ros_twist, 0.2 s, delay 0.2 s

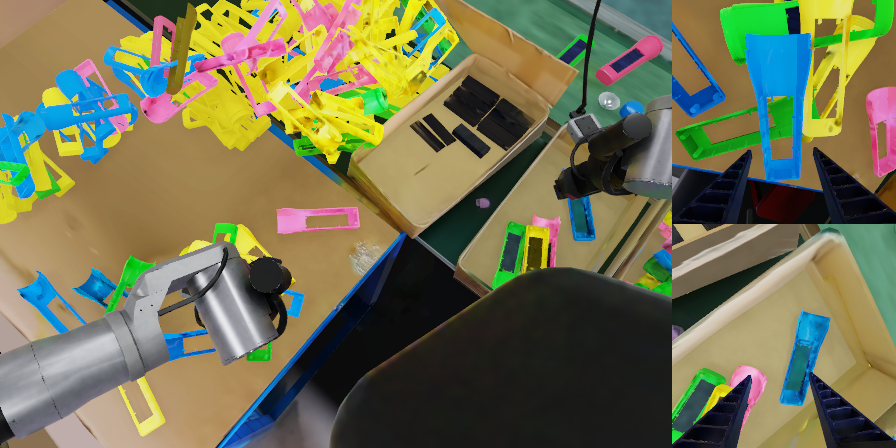R 215 -550 105, 21 -23 -95, -28 -94 17, 61. L 336 48 122, 19 -8 -98, 68 -71 19, 62. Camera 153 28 878, 29 -18 -94, -53 -85 0

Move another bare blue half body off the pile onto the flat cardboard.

right_twist: {linear: {x: 0.097, y: 0.239, z: 0.122}, angular: {x: 0.56, y: 0.12, z: 0.08}}
right_gripper: {position: 0.062}
left_twist: {linear: {x: 0.005, y: -0.003, z: -0.028}, angular: {x: 0.01, y: 0.02, z: 0.01}}
left_gripper: {position: 0.023}
